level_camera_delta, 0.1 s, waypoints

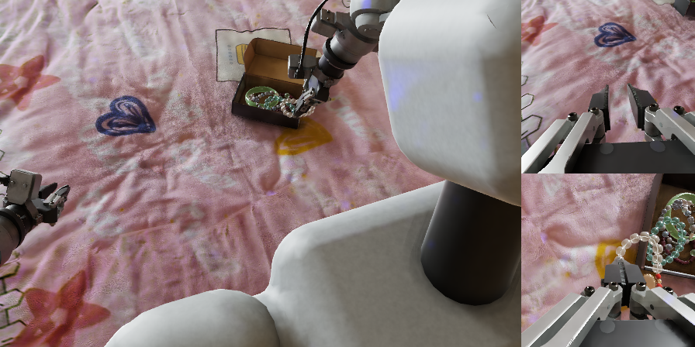R 67 930 743, -40 92 -4, 4 6 100, 3. L -365 887 542, 15 62 77, 98 0 -20, 19. Camera 1021, -1 84 54, 100 1 0

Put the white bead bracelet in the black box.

R481499528500509501497 L500500500500500500502
